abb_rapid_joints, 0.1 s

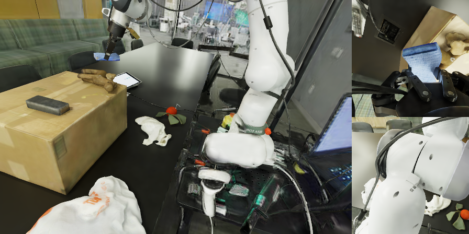R joints -26 27 16 -96 13 135 -56, 727 -103 379, 30 23 -93, -57 82 2, 52. Camera 162 653 629, 18 -83 -53, -95 -29 14
MoveAbsJ [-26.1,26.8,16.2,-95.6,13.0,135.4,-55.8], vmax, fine, tool0;
g_MoveTo 52.0;

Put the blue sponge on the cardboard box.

MoveAbsJ [-21.3,26.0,14.7,-96.8,10.4,139.4,-46.3], vmax, fine, tool0;
g_MoveTo 12.0;
